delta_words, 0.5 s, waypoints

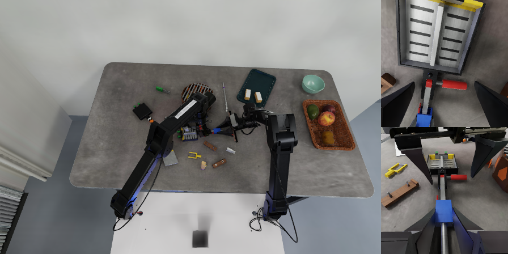R 163 965 524, -88 46 -9, -9 1 100, 24. L 74 960 536, 9 100 3, -30 0 95, 86. Camera 979, 2 87 49, 100 -2 0

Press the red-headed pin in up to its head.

R ccw 1 close 24 L right 4 down 2 near 2 ccw 1 tipright 1 close 6
